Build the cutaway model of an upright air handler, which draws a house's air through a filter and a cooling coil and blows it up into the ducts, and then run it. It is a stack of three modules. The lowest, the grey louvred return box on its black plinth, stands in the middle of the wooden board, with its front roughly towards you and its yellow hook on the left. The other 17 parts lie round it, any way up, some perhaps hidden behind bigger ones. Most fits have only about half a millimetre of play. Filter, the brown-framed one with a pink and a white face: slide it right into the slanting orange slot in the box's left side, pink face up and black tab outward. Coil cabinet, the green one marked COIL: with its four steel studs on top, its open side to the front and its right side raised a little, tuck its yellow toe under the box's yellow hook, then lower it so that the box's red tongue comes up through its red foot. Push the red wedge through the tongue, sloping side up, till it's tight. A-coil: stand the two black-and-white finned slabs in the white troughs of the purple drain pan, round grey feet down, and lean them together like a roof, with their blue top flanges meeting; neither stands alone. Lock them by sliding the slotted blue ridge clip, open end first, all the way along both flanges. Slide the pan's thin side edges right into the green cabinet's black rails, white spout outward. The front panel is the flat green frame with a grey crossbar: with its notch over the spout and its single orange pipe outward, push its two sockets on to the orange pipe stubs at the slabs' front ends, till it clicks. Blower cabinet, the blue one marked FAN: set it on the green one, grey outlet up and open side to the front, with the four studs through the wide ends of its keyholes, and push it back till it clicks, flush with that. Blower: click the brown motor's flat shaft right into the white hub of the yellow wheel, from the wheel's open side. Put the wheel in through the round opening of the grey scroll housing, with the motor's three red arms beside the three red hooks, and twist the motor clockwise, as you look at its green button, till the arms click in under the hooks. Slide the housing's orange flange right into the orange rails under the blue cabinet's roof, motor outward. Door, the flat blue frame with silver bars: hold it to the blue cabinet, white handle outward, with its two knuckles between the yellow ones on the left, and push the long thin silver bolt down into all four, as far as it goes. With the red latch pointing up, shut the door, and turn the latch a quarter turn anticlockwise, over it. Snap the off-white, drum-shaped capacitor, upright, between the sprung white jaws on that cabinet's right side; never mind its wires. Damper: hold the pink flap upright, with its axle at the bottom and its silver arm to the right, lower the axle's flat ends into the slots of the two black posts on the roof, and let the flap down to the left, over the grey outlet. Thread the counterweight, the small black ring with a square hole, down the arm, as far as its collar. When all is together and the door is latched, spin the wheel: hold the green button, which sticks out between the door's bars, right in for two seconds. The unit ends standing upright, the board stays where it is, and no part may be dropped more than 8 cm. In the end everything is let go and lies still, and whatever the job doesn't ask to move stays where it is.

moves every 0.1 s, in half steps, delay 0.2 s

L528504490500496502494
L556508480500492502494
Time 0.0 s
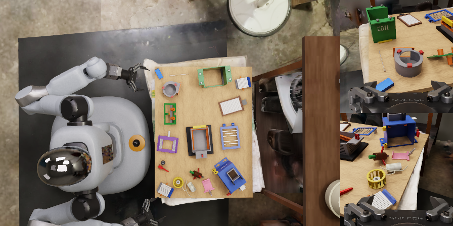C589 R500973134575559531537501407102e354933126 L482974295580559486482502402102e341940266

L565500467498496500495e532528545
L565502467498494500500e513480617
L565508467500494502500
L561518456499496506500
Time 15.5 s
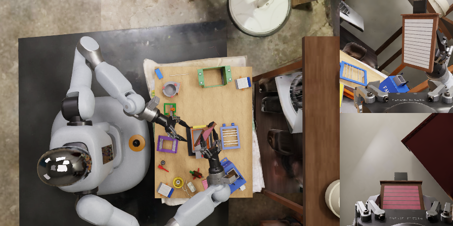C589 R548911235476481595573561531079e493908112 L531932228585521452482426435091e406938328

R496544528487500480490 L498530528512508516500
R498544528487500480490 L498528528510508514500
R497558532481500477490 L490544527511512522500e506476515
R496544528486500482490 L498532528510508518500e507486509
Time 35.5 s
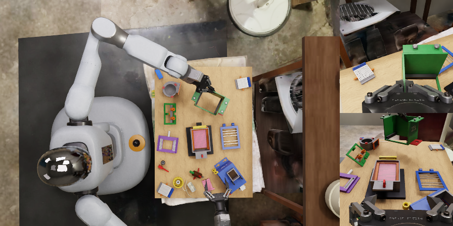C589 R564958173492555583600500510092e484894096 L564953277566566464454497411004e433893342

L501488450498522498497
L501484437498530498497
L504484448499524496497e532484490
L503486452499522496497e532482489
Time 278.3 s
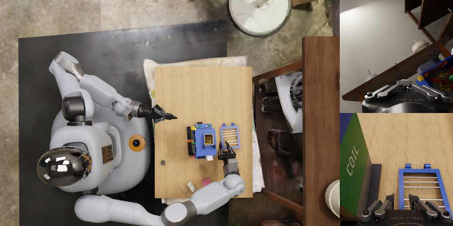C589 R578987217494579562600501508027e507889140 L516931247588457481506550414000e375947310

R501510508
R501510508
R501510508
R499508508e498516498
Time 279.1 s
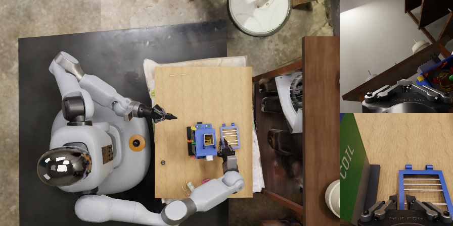C589 R578990219494579562600500509013e507892142 L516931247588457481506550414000e375947310

R500500500500500500492
R502500500500500500492
hold
hold
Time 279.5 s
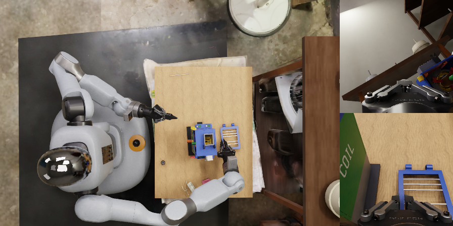C589 R578990219494579562600500509009e507892142 L516931247588457481506550414000e375947310

hold
hold
R498480500
R498460500
R504438499
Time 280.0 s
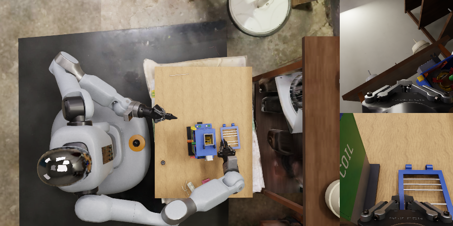C589 R578990219494579561600501509010e507892142 L516931247588457481506550414000e375947310

R506430499
R502408500
R500388500
R500372500502502500492e488448458
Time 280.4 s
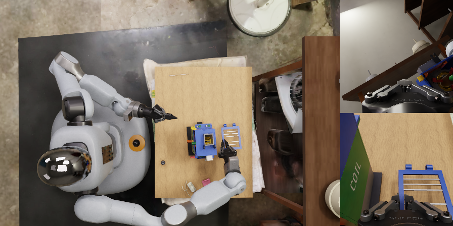C589 R578979219494579561600501509010e506885138 L516931247588457481506550414000e375947310

R494372501503504505492e486458458
R487372508509506507492
R485376506507506509492
R482378501506506511492
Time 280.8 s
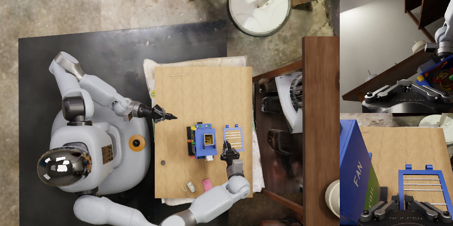C589 R576956219492578562600505506010e504874131 L516931247588457481506550414000e375947310

R480378501508508511492
R476380500508508513492e482470469
R471382502510508516492e482472471
R469380506512512518492
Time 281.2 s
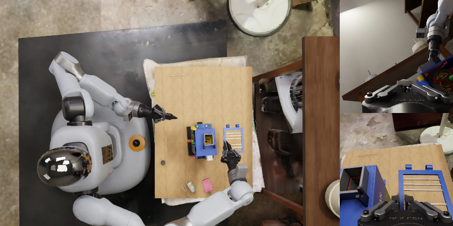C589 R572933220488574566599515501010e501865127 L516931247588457481506550414000e375947310

R465384501511514520492
R459388502513514522492
R453394503514514526492
R449412503514514528492
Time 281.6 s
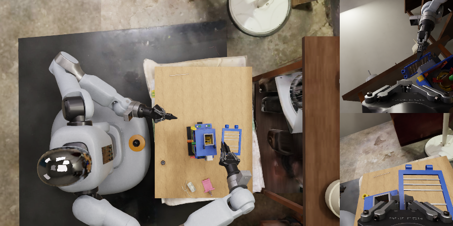C589 R565910221484566573595530494010e497859121 L516931247588457481506550414000e375947310

R447430502514516528492e455422477
R448456494510518528492
R451472487506518527492
R449472490510516530492e449426490
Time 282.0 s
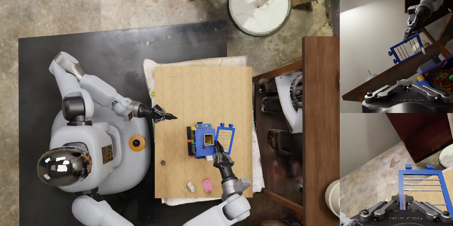C589 R554892224479552583585551489010e491850116 L516931247588457481506550414000e375947310

R446472494510516530492e446428496
R448474494508518529492
R446470496508516529492
R444470496512516530492e444442498
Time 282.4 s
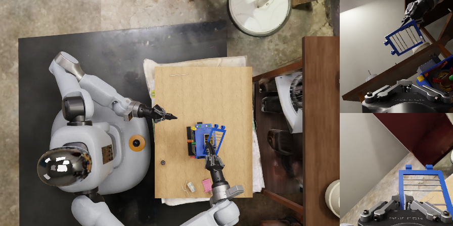C589 R544884224480539590570570485010e481836114 L516931247588457481506550414000e375947310

R446474496510518530492
R444492498510516532492
R442498498512516530492e454474485
R442528498511516532492e464482487
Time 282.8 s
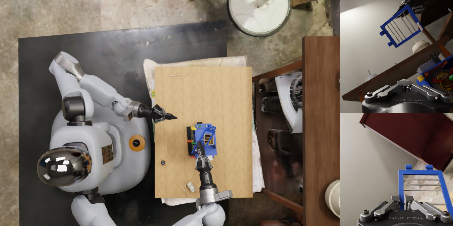C589 R534878224484526595550585485010e471827112 L516931247588457481506550414000e375947310

R441550500511516532492
R450566499510514528492
R456570498509512524492
R462568498509510522492
